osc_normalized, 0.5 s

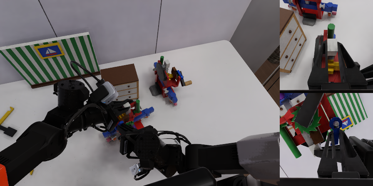R 263 29 146, 78 47 -42, -27 85 46, 8. L 317 2 169, 27 -83 -49, -95 -31 0, 14. Camera 58 25 663, 51 -13 -85, -26 -97 0

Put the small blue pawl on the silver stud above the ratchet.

[0.003, -0.017, -0.027, 0.350, 0.112, 0.006, 1.00, 0.000, 0.000, 0.000, 0.000, 0.000, 0.000, 1.00]
